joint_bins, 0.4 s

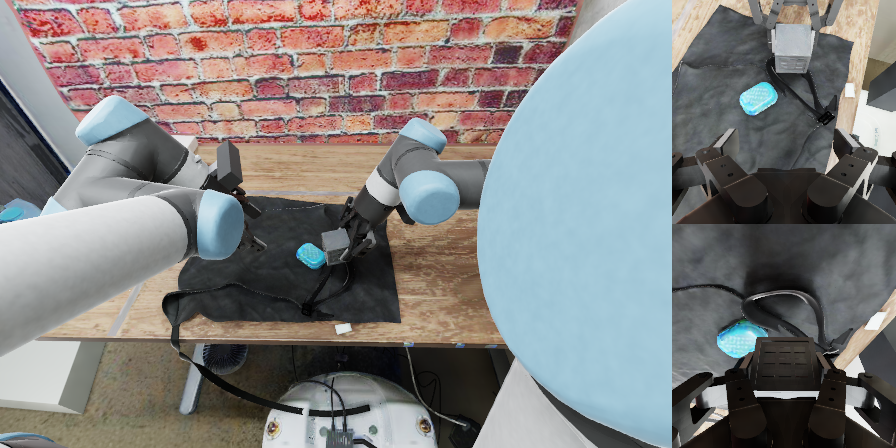R joints -178 -76 116 -122 -61 74, 463 21 115, -13 48 -87, -96 -27 -1, 49. L joints -192 -97 129 -137 -116 57, 427 184 204, 13 -48 -87, -96 -30 2, 85. Camera 28 20 654, 68 2 -73, 2 -100 -1

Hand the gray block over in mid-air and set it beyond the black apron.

149 137 122 107 129 163 27 133 146 128 109 113 145 255
